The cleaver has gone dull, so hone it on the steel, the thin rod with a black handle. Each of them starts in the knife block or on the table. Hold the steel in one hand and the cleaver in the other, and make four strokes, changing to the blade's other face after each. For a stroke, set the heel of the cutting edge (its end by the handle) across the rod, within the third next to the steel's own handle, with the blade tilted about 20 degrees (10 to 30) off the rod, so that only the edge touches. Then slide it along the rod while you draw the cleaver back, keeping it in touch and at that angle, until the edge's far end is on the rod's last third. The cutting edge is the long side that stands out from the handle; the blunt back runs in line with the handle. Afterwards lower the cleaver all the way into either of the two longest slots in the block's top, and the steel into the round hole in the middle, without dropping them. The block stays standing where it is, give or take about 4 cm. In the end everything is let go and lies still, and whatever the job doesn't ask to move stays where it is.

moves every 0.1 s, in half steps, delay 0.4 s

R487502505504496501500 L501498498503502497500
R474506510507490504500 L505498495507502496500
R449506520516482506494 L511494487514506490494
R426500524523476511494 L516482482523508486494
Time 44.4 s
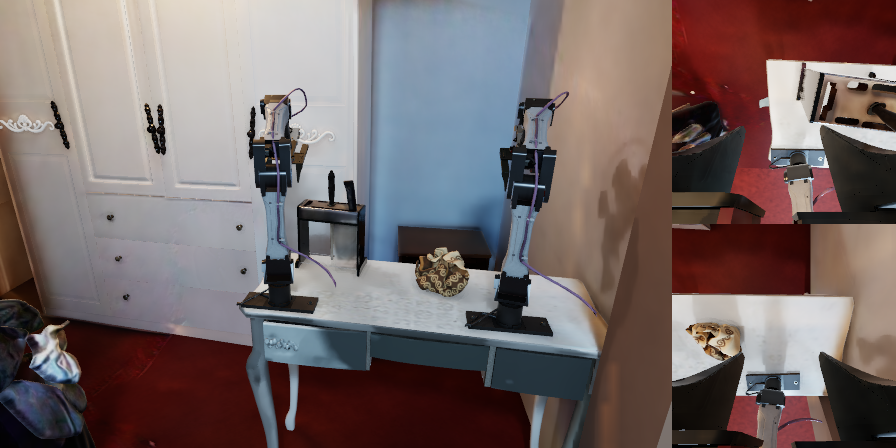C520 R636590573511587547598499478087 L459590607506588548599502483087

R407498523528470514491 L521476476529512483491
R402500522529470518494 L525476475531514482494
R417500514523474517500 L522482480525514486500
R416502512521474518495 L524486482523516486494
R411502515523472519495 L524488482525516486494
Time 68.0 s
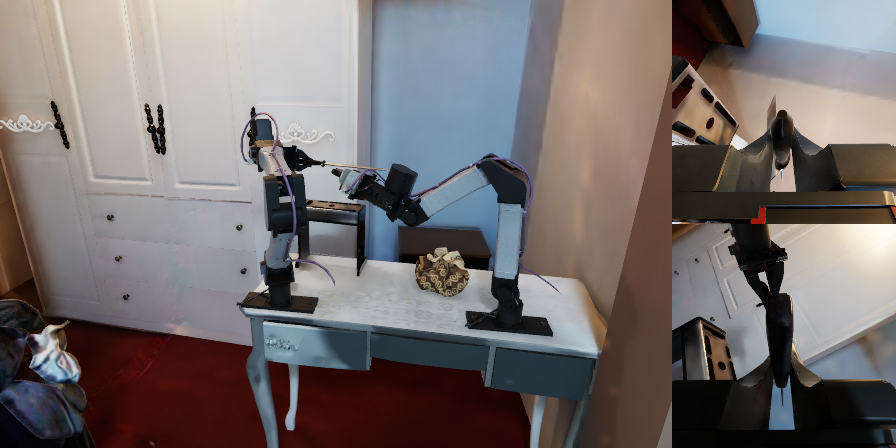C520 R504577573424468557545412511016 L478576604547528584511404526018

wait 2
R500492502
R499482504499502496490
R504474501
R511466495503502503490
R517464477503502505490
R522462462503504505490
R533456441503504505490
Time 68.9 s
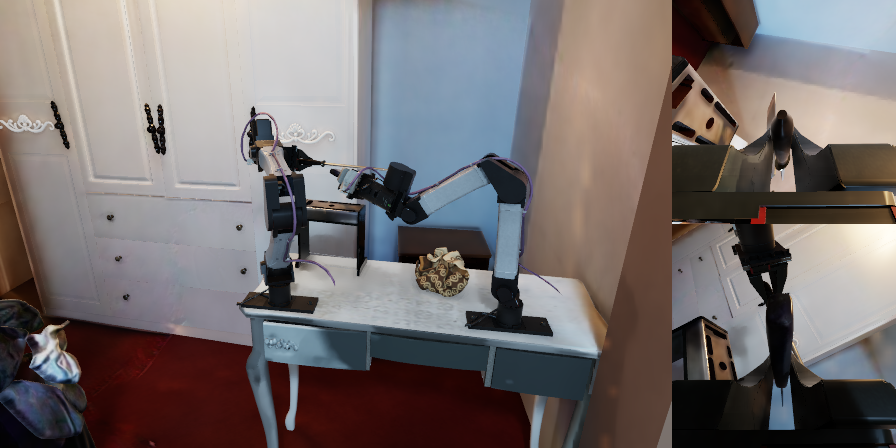C520 R502577574423472557543410512016 L478576604547528584511404526018

R540452418503504505490
R545460407503504503490
R550474408504508501490
R545486440504510499490 L498504500
R544490444503510497490 L498506500
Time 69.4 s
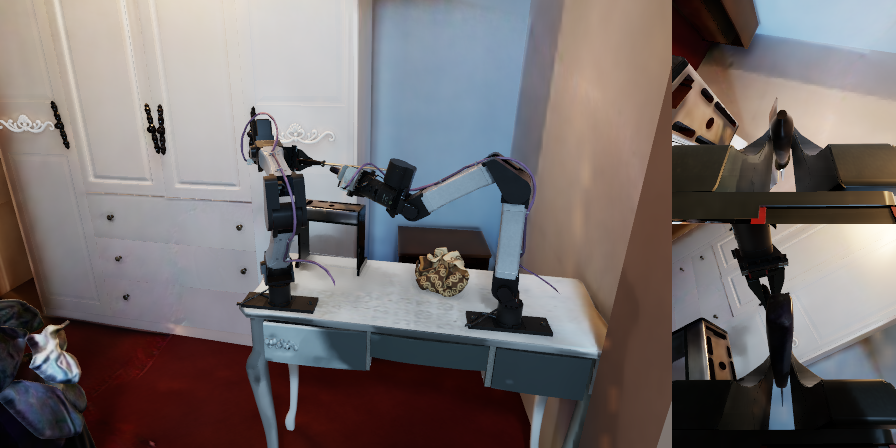C520 R503574570423472558543411513016 L478576604547528584511404526018

R545490438503510495490 L498506500
R540492445503508495490 L498506500
R541490439503508497490 L499504502
R542492436503510495490 L499506502
R538494445503508495490 L499506502
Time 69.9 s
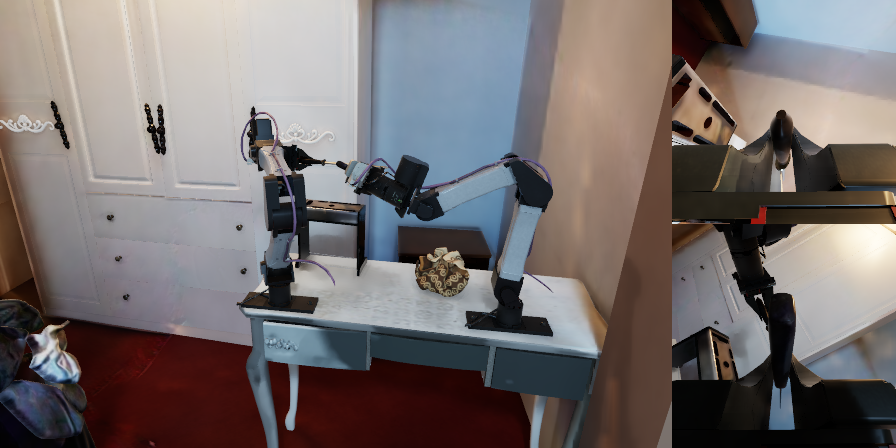C520 R507568555424469557545412513016 L478575604547527584510404526018

R540494443503508495490 L499504502
R541496439502508493490 L499506502
R535498448504506493490 L499504502
R536500444503506495490 L498504500
R534502438503508495490 L498504500
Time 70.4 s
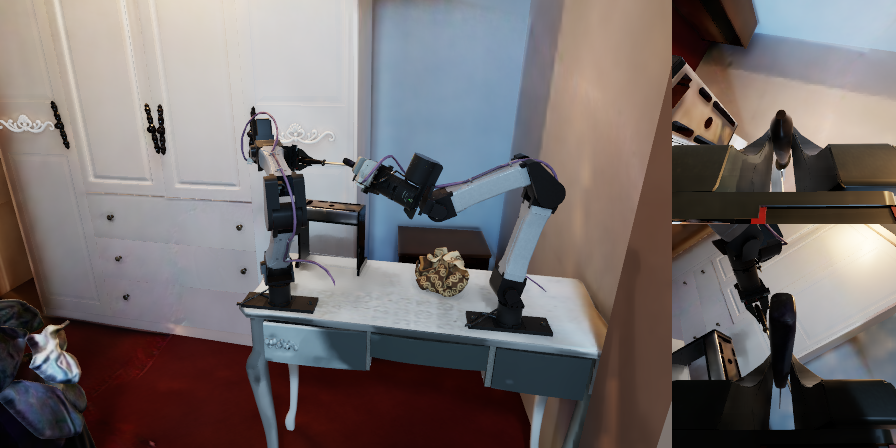C520 R511563541425468558547413513016 L478575604547527584511404525018

R529506448503506495490 L498504500
R516522447502502483490 L498504500
R504534439499498471490 L500504500
R502528448501496477490
R506498466496494484490
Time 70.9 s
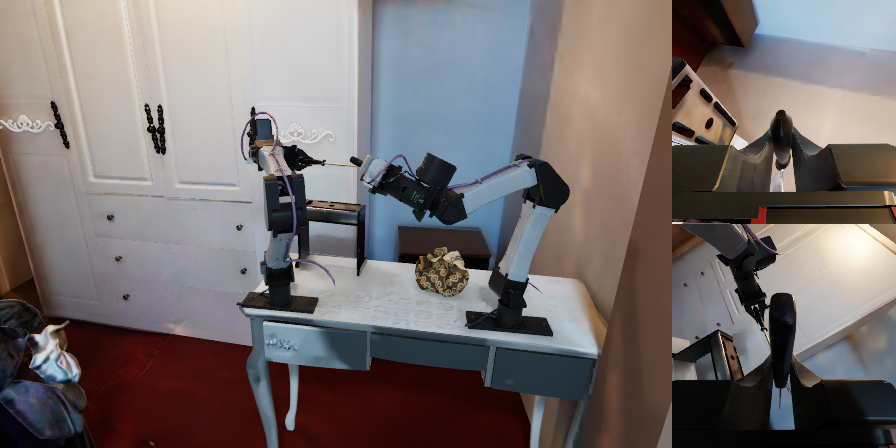C520 R514560528425467558548413513016 L478575604547527584511404525018

R507482480492496485490
R510472481488492486490
R515462486484492492490
R516458496484492492490
R514458499482492492490
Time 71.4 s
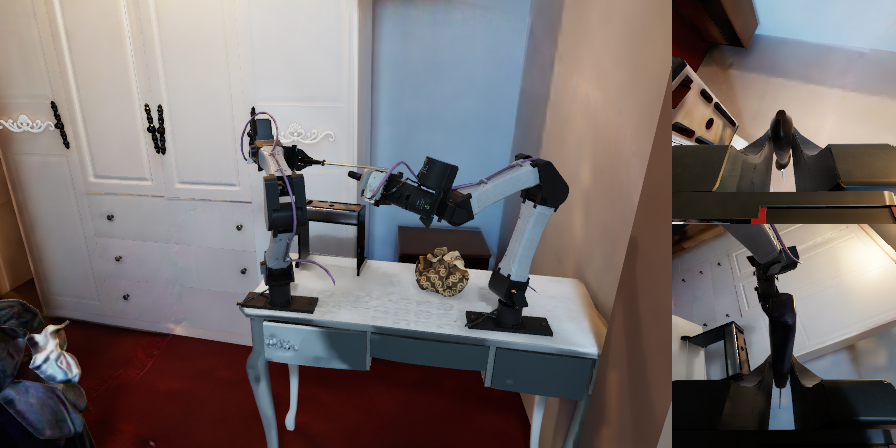C520 R513565519420481556531406512016 L478576604547527584511404525018

R510460500482492492490
R507462502481490490490
R502464508483490488490
R497472511484490485490
R487480515483488481490
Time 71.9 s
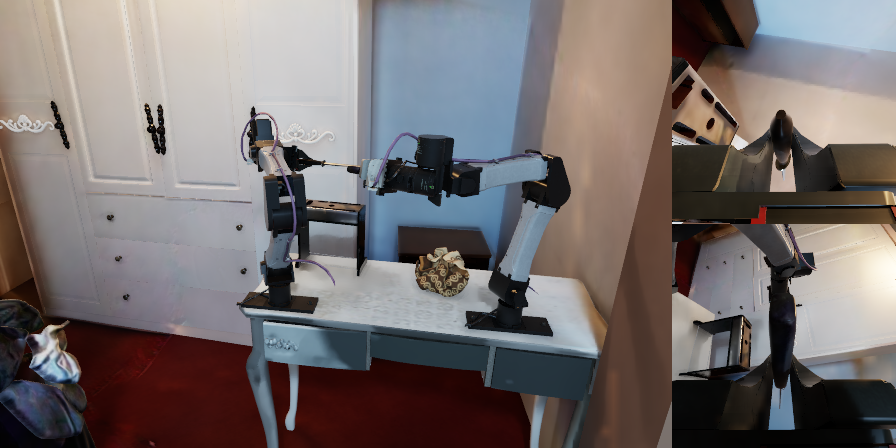C520 R513560517415498553514403518016 L477576604547528584511404525018

R482486521484486477490
R477488543483486481490
R477490559486484483490
R480498554488486486490
R482506552493486489490
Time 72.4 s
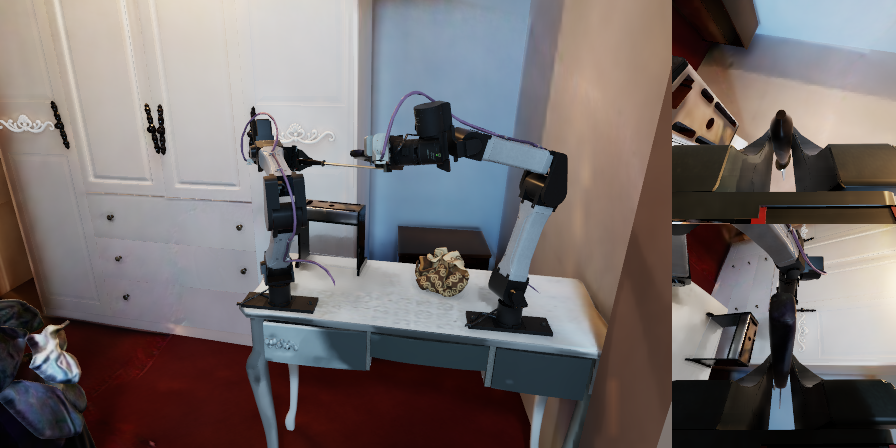C520 R514553521413516547497404528016 L477576604547528584511404526018

R483514556495486489490
R486520571499488488490
R488516552502490489490
R487516548502490491490
R485516555502492493490
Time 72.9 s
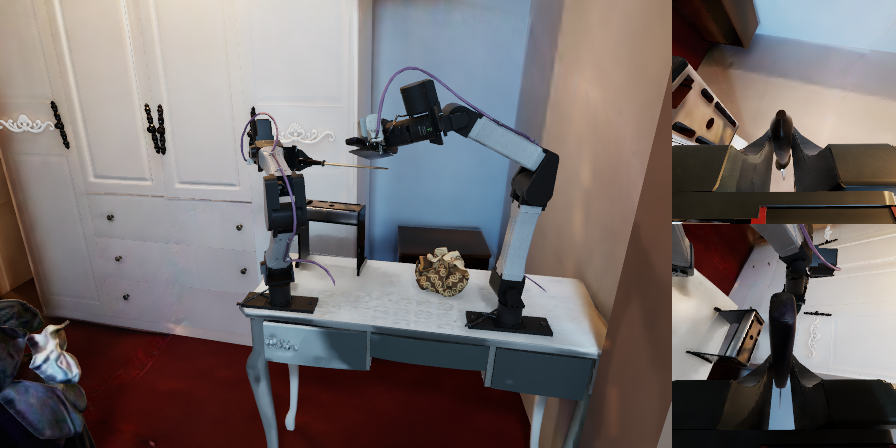C520 R512550533413528541488408536016 L477576604547528584511404526018

R485520574502494493490
R487516559504496493490
R483516556505494497490
R481514558506494499490
R481516575506496499490
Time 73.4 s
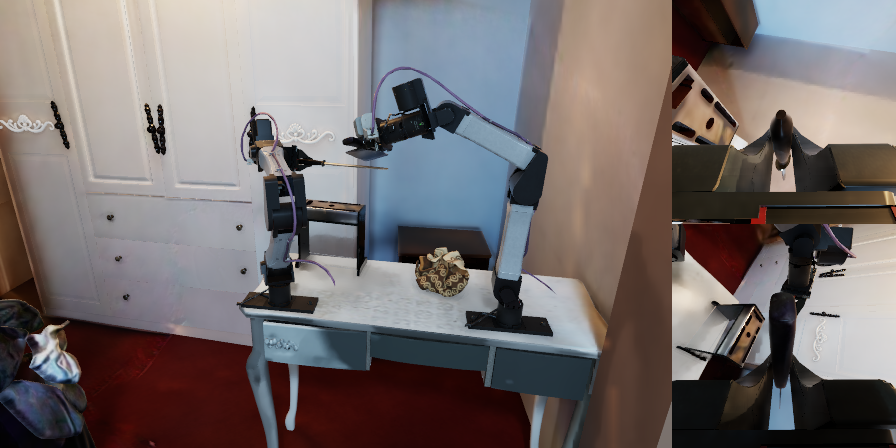C520 R510553549414534538481410539016 L478576604547528584511404526018

R484520560505498497490
R484518551505498497490
R485512541506496499490
R488508542506498501490
R489506538506500501490
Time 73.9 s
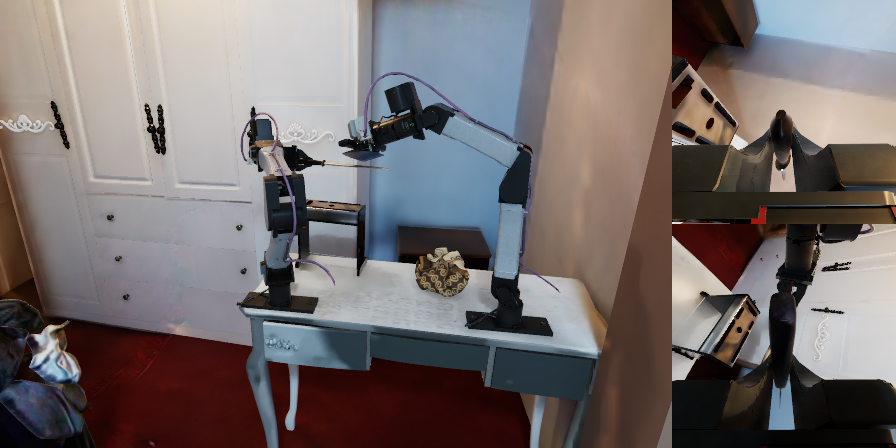C520 R508557563415536538480410539016 L478576604547528584511404526018

R491506529506500501490
R491502523506500501490
R496504515
R497510513
R498516509503500497490
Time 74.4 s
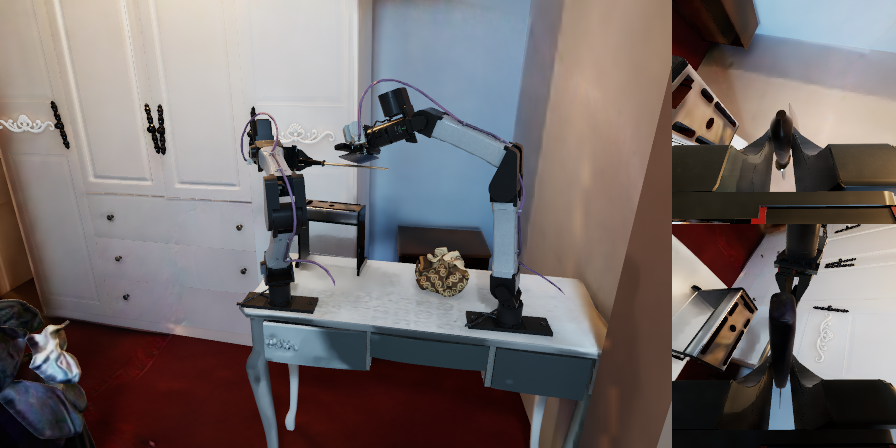C520 R506561573415537538479411540016 L478576604547528584511404526018

R498528509502500493490
R498536509500502492490
R498536509500502492490
R500532508501502494490
R500530508501502494490
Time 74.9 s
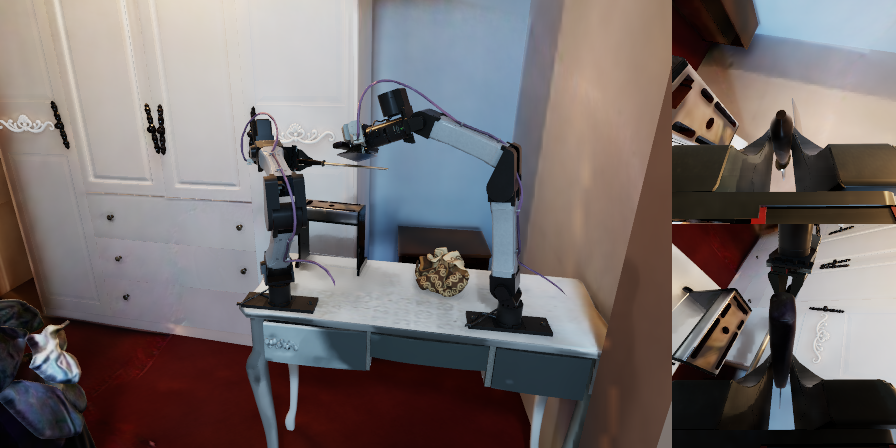C520 R505560576414534538481409538016 L478576604547528584511404526018

R499528506501502494490
R501526504501502494490
R501526504501502494490
R501520504
R502506501
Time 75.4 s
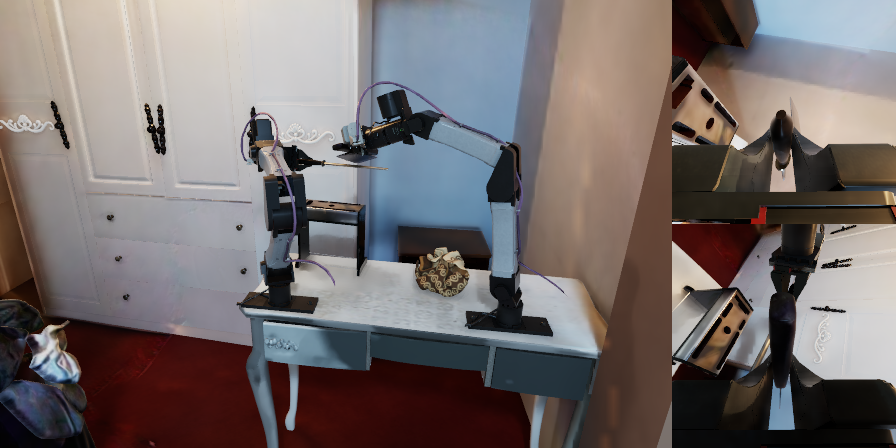C520 R505562576414535538481410538016 L478576604547528584511404526018

hold
hold
R502498501
R502496501
R502496500
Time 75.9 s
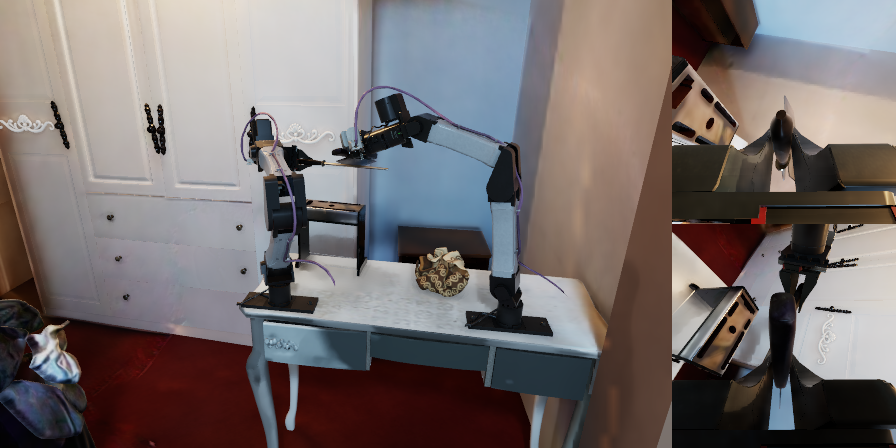C520 R504565576415537538478411539016 L478576604547528584511404526018

R502496500
R502496500
R502496500
R501496498
R501496498
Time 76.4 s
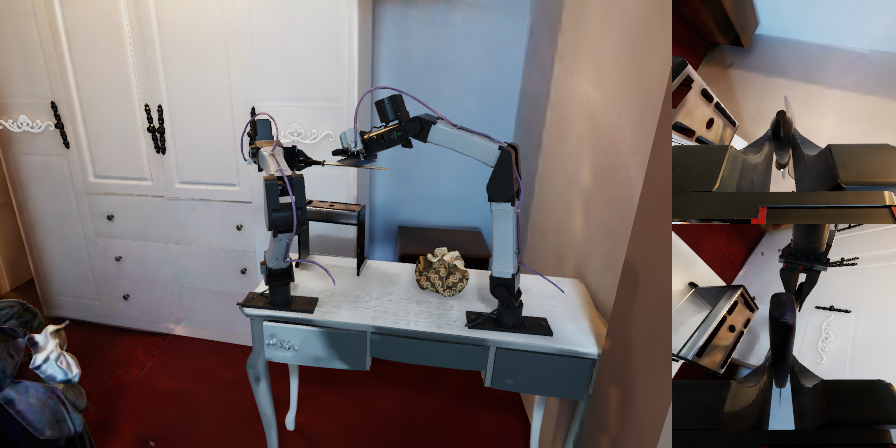C520 R504565577416537538478410539016 L478576604547528584511404526018

R497500495504496501490
R494504491507494502490
R495512487506494501490
R500512484502494500490
R503510479
R502512475
R504508464498498499490
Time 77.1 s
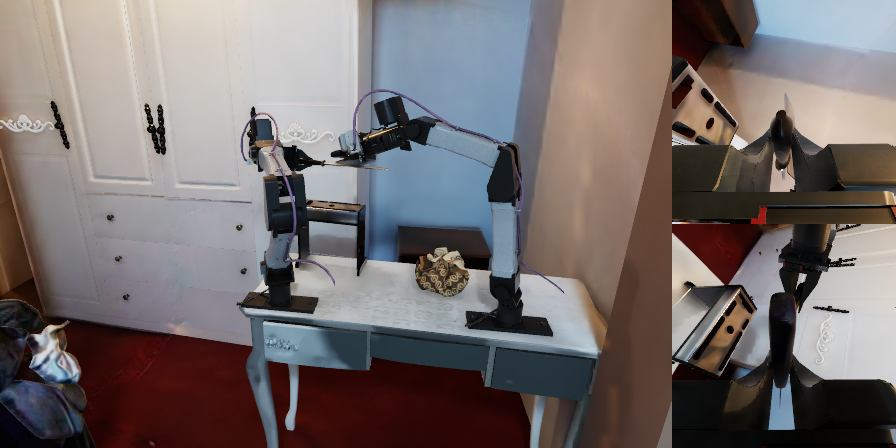C520 R503567578415536539479409537016 L477576604547528584511404526018

R507506453
R513500433495498497490
R518494420493500498490
R523492410491500498490
R525490409492502500490
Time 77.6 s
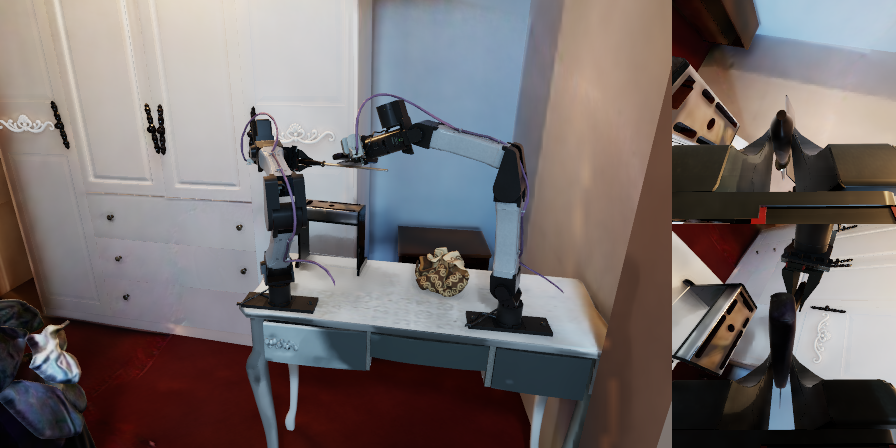C520 R505567576415535540479409534016 L477576604547528584511404526018

R520498440492504500490
R521498441494506499490
R522502437493506498490
R520502446493506498490
R521498441494504499490
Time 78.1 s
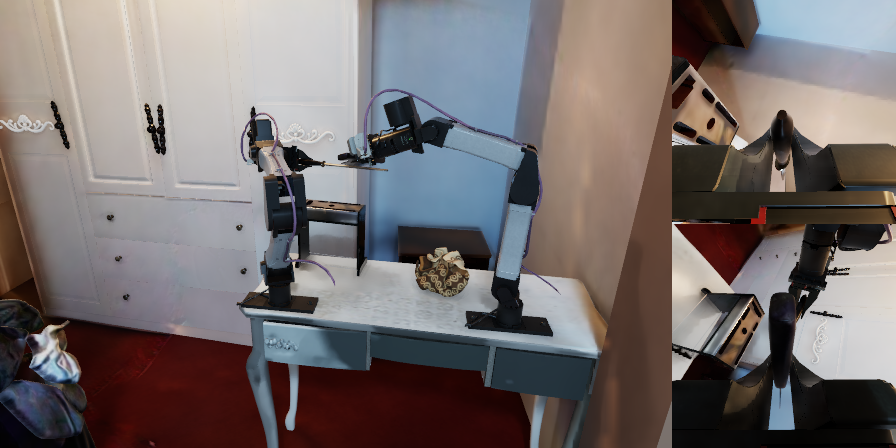C520 R508563559414535538477408533016 L477576604547528584511404526018

R522500437493506498490
R518502448493506498490
R521496443494506499490
R522494437494508499490
R518494446494506501490
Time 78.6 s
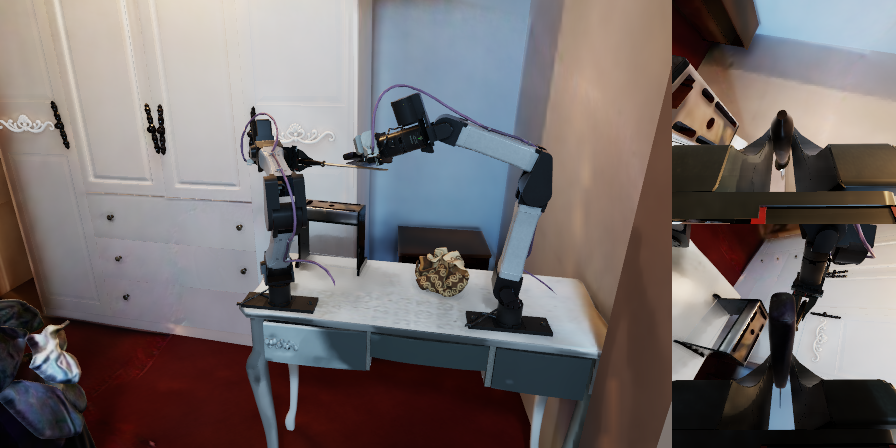C520 R511561547414535538477409533016 L477576604547528584511404526018

R517482444492506502490
R520476440492506502490
R512450431494508516490
R499430436496512528490
R493448452502516533490
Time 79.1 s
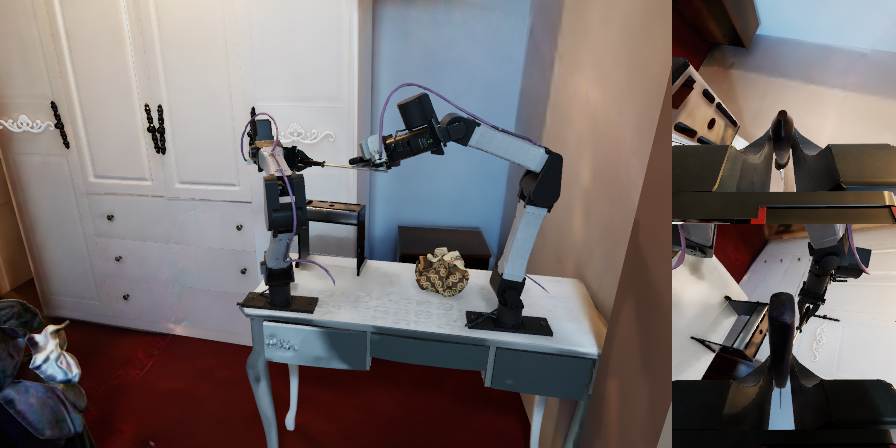C520 R514561534415538538474409532016 L477576604547528584512404526018

R488474466506518534490
R491516480508520525490
R497542488512520516490
R499544494514518515490
R501540496515516513490
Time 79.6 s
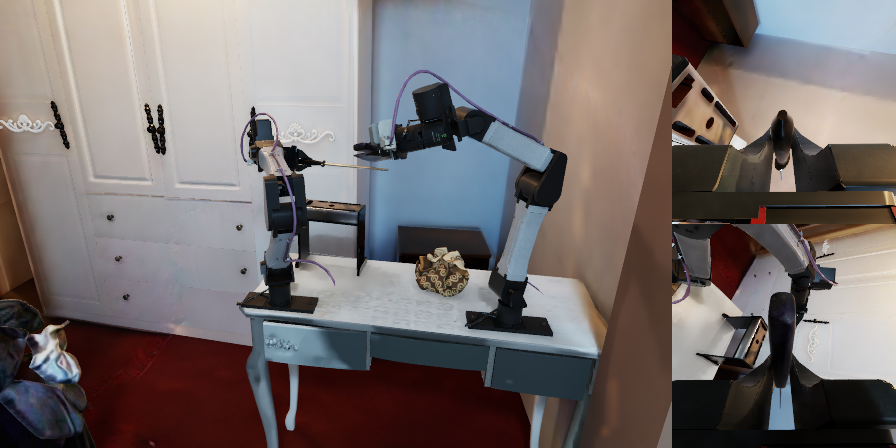C520 R514549519410523537490406534016 L477576604547528584510404526018

R500540500515514511490
R498540499517512510490
R495544503516510508490
R491546504518508506490
R487546513518506508490
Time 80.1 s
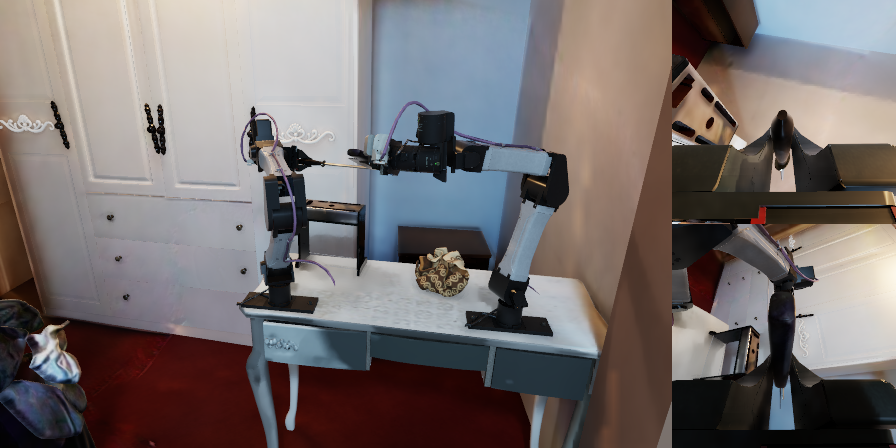C520 R512553516411503546512406530016 L477576604547528584510404526018

R483546523518504508490
R477554541520502505490
R468560555520500505490
R463552534518494498490
R458552531517490492490
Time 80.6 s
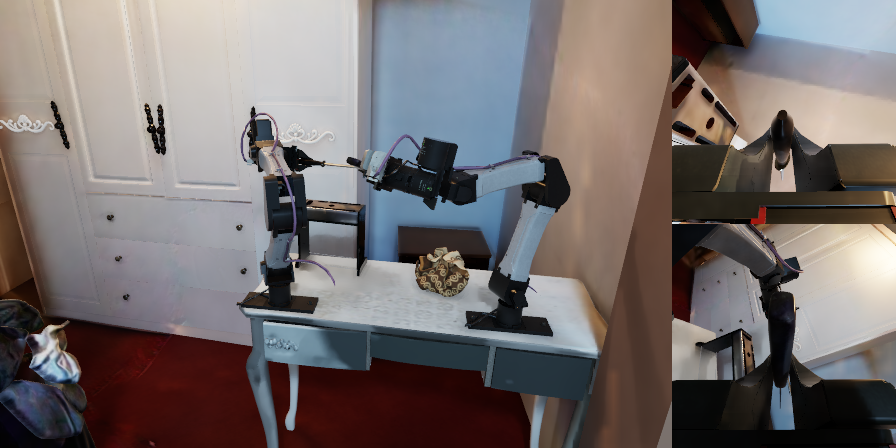C520 R512559518417483554534409523016 L477576604547528584510404526018

R458546537516486496490
R460546557516488498490
R460546539513486495490
R455544536510484491490
R455540542509482494490
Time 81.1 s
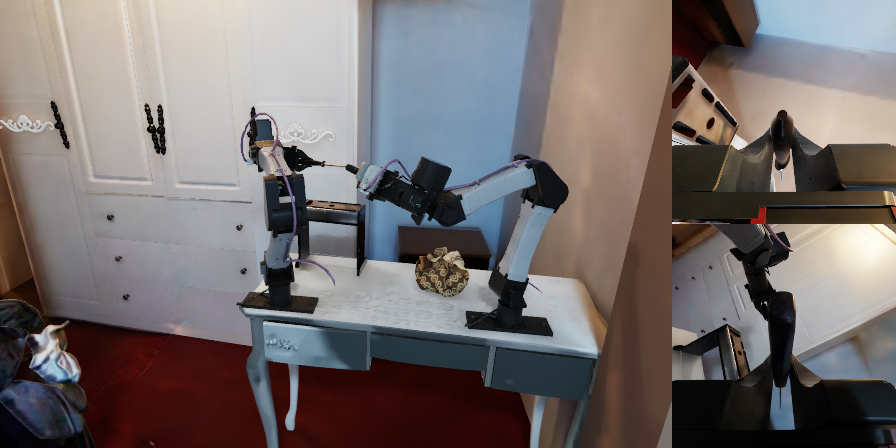C520 R512565531424471559544411514016 L477576604547528584511404526018

R457542560507484496490
R459542543505484495490
R455542542504482493490
R454538546503482495490
R454538565503484495490
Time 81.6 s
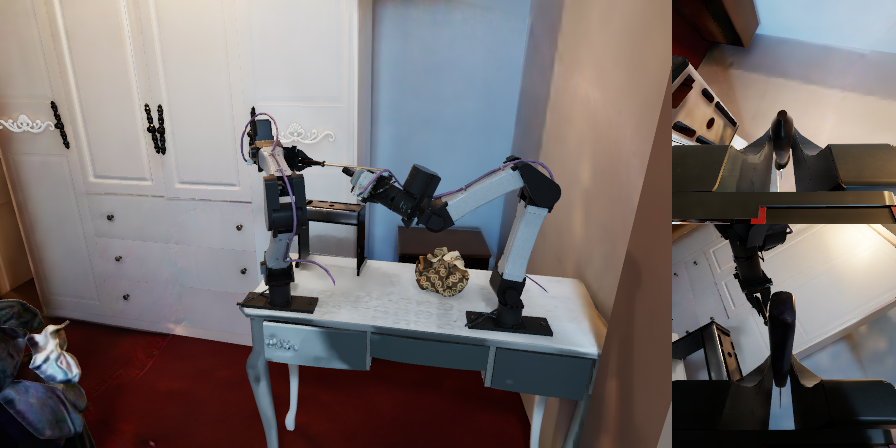C520 R511569544426467559546412508016 L477576604547528584511404526018

R456530548501484496490
R456518548501484498490
R457502554502484500490
R460496557500486502490
R468478545500488502490
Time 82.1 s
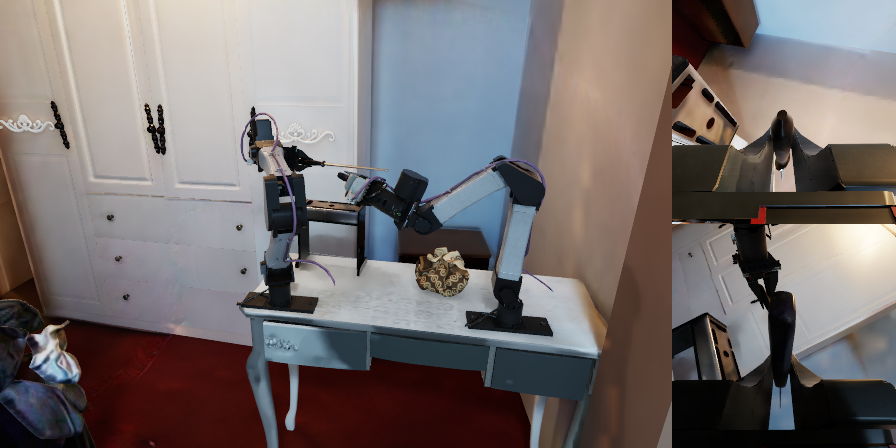C520 R508577560427468560544410506016 L477576604547528584511404526018

R470462530500488502490
R475450516503488503490
R482448511503490505490
R485462489501490504490
R487468470501490504490
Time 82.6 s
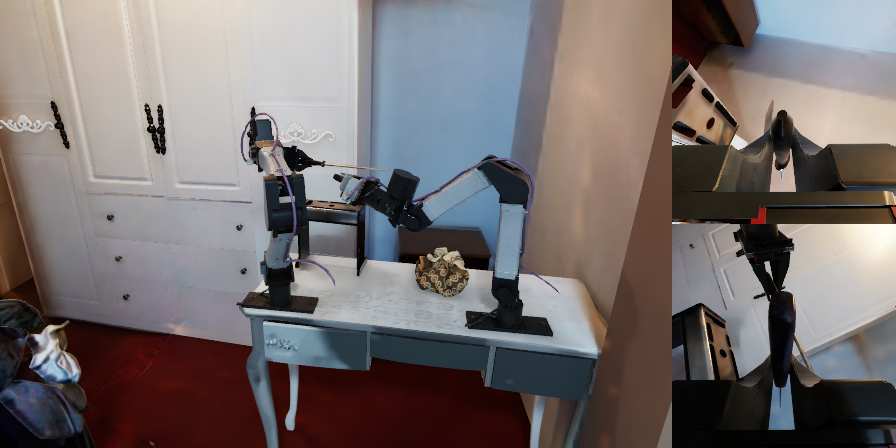C520 R506580572426470560542409506016 L477576604547528584511404526018

R498460449501490506490
R510452432502492508490
R519452415501494506490
R524460412
R520470438 L499504502
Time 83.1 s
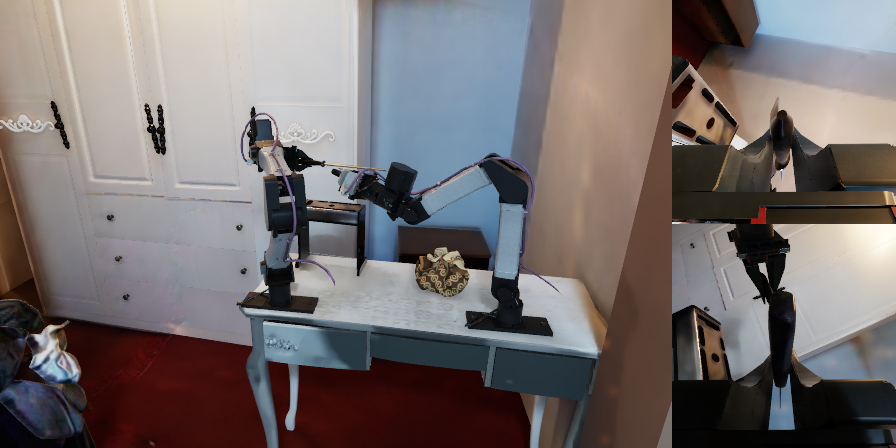C520 R505577574425471560540409507016 L477576604547528584511404526018

R520474440 L497504503
R523476435 L497504503
R519478442 L497504503
R518476438 L497504503
R519476434 L497504503
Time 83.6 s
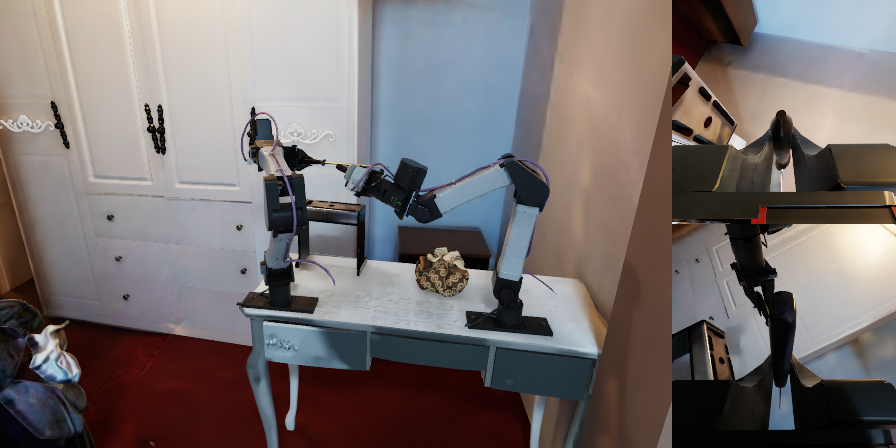C520 R507570559424469558543410509016 L478575604548527584510404526018

R515478443 L497504503
R518476440 L499504502
R519478434505502495490 L499504502
R515482443505500495490 L499504502
R516478440505500497490
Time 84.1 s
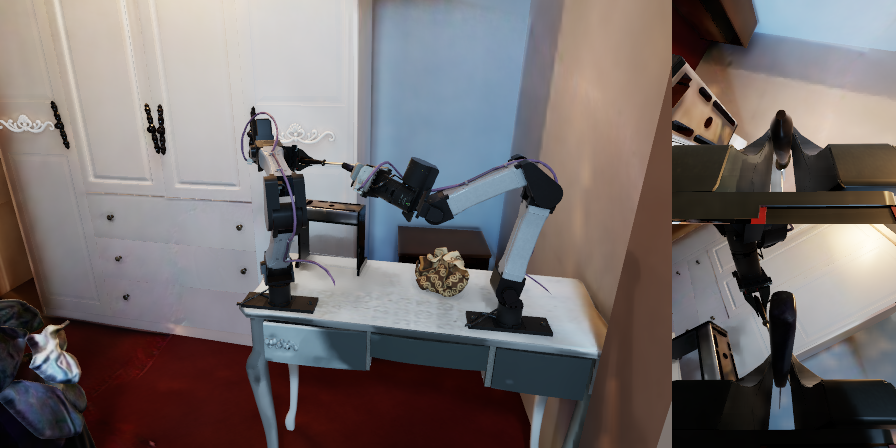C520 R511567548425469558544411509016 L478575604548527584510404525018

R517474436506502499490
R514476441
R507490437505498497490
R500502430505498495490
R493506438506496492490
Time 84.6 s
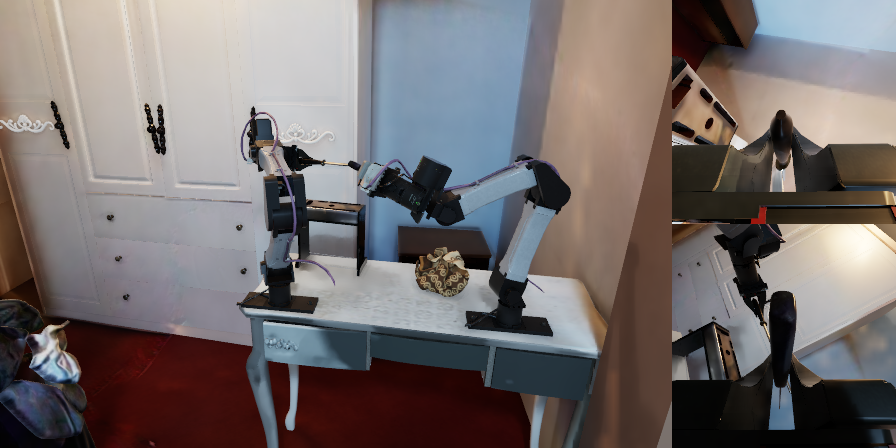C520 R515563534426469559545411509016 L477576604547527584511404525018

R480494441509496486490
R469478440510494483490
R468436444507492488490
R475400457505490497490
R485400473503492505490
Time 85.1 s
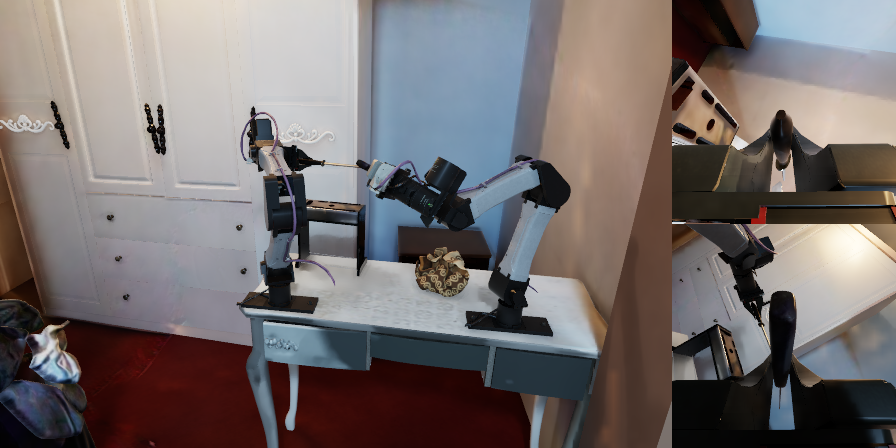C520 R519561523427467560547412509016 L477576604546528584511404525018

R487418479504492507490
R480456478506492501490
R476480477507490496490
R472494476507490496490
R471496474507488496490
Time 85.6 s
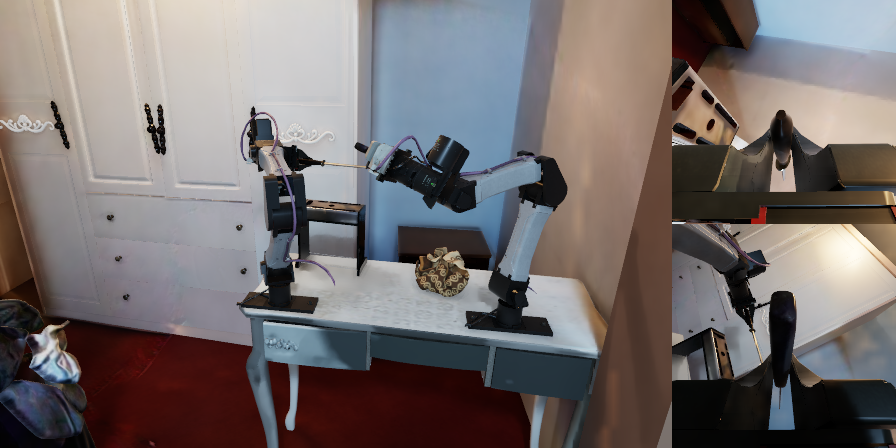C520 R518548517426469560544411509016 L477576604546528584511404525018

R471494474508488498490
R472494476506488499490
R476494477506490499490
R484492483504490501490
R491492490502494501490
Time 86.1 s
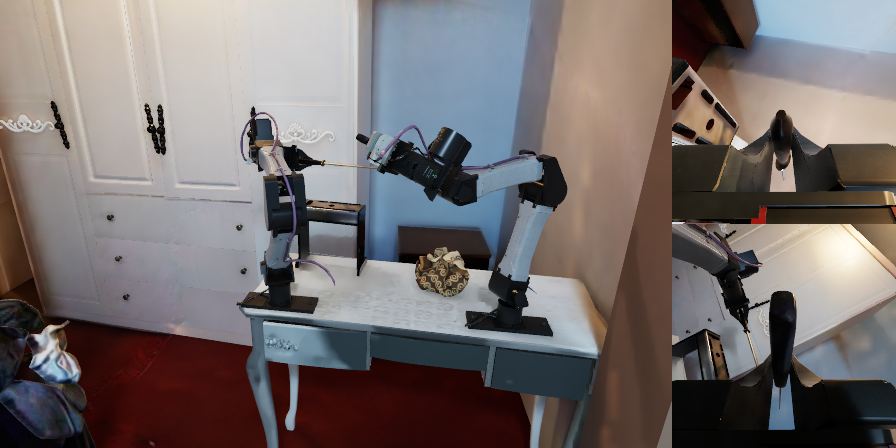C520 R518545517427469561544411509016 L477576604546528584511404526018

R497494497
hold
hold
hold
hold
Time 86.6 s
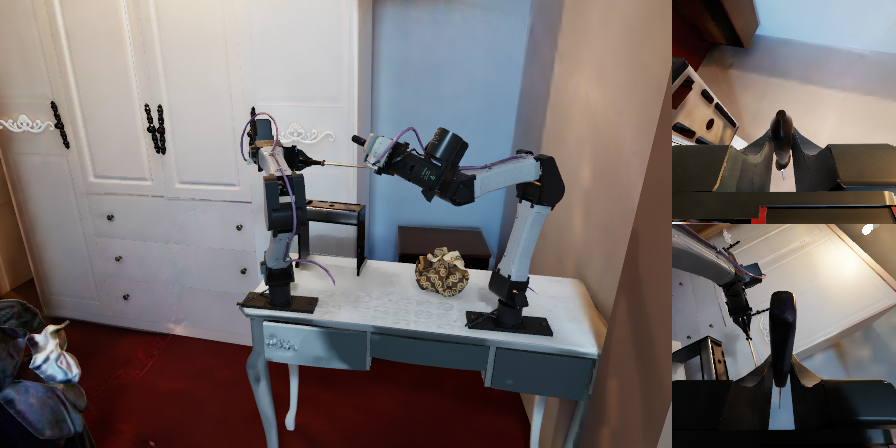C520 R515544515424468556543410508016 L477576604547528584511404526018

R497498513 L504494499501500506490
R496494526497500503490 L508488498505500511490
R492484545491496506490 L510474500510500522490
R493476563486496512490 L512458499516500533490
R496466577481492517490 L512440499523500544490
R501458582476490520490 L508436500527500551490
R506456583474486521490 L506436501530500555490
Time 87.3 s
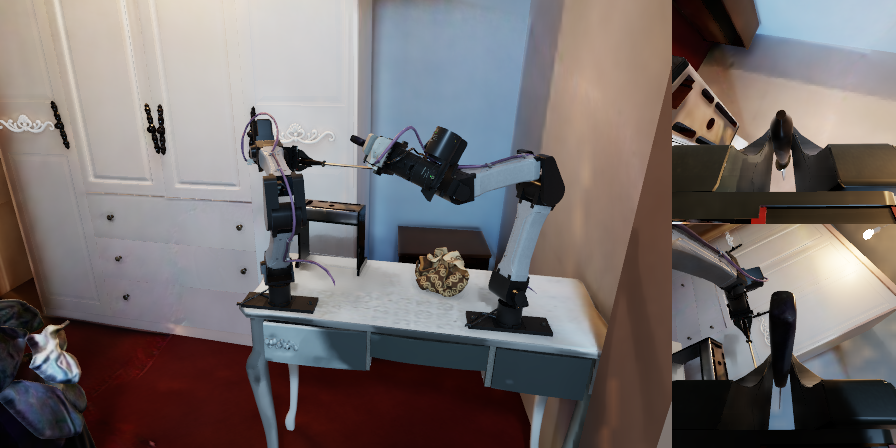C520 R514544515422470555541409508016 L478576604547529583512404526018

R512452582471486525490 L502440501530498556490
R513450579471486525490 L500440500530498556490
R515450579469486524490 L496440501532498556490
R515454579468486522490 L494438501532498556490
R511460580466486523490 L496438499532498556490
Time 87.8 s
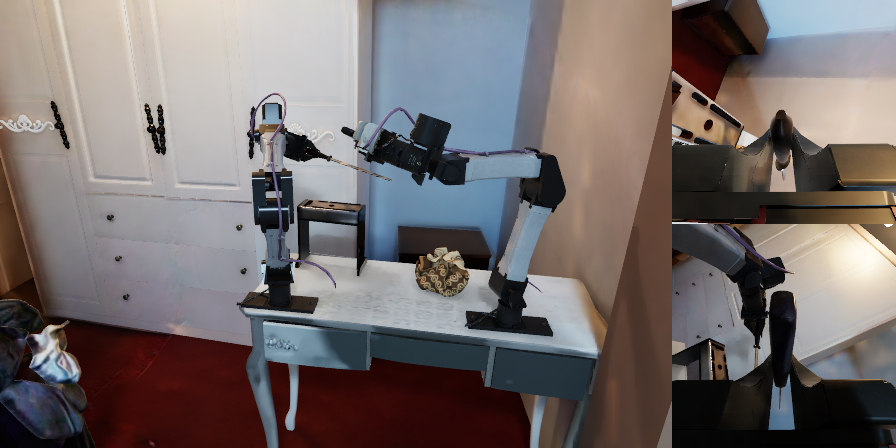C520 R509542531420476556540410518016 L483567603545531584536408516018

R507470579466486521490 L496436501534498556490
R500480578465486517490 L494436501534498556490
R502488578464486515490 L492436502534498556490
R506486577463488515490 L493436504536496555490
R512488573463488515490 L493436506538496555490
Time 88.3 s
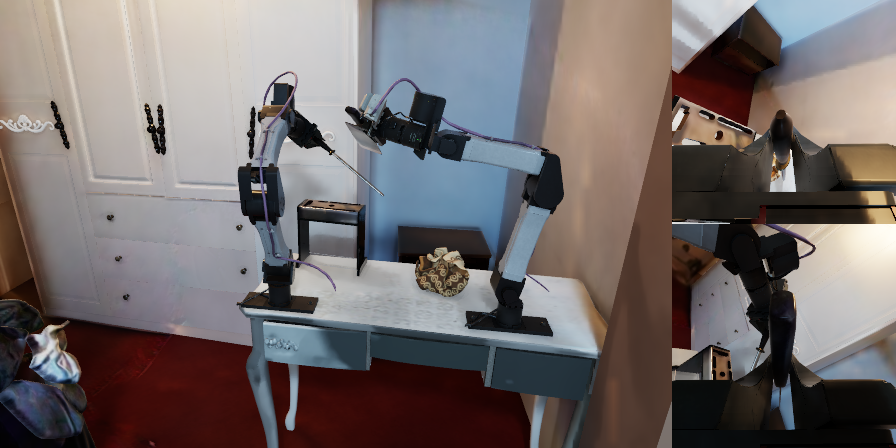C520 R511536548418480554544418536016 L488557602540531586562422499018

R517488570461490518490 L491436506537494553490
R520496565461492516490 L490438509537494553490
R523500562459492516490 L490438509537492553490
R529506559454494515490 L490442511537492553490
R533510560452494516490 L490444511537490553490
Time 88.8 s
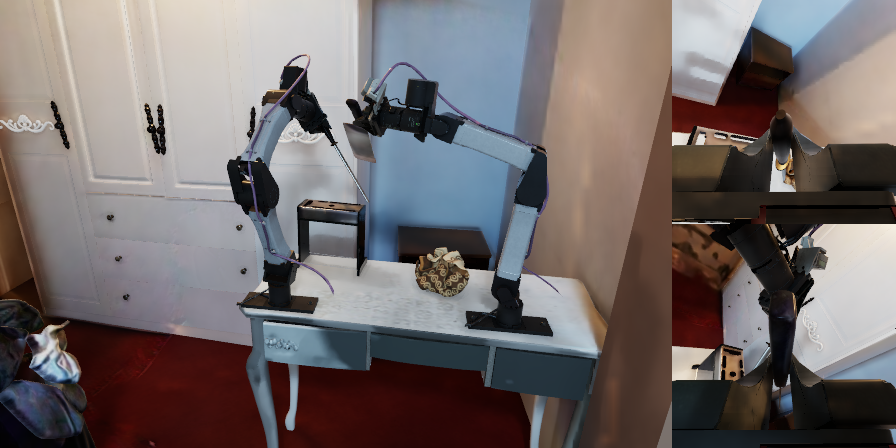C520 R511537565415492552542429557016 L493547601538526589582446481018

R536512555452496516490 L488454509534488547490
R535510549456498515490 L485462508531488542490
R531506536462498513490 L481468507526488533490
R528500530470500513490 L479478505520488524490
R527498526476502512490 L480488503517490519490
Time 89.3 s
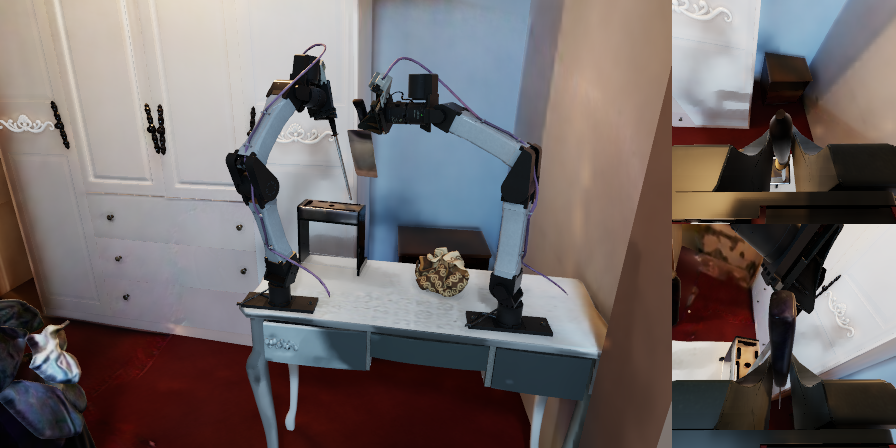C520 R515541577413503549540447575016 L497539602536519591591472469018

R527496524480504509490 L482498502512490516490
R524498523482506509490 L484502500510492514490
R522496523485506508490 L483500498507492513490
R520494522489508507490 L483498496507492511490
R520494524489508507490 L483498496506494509490
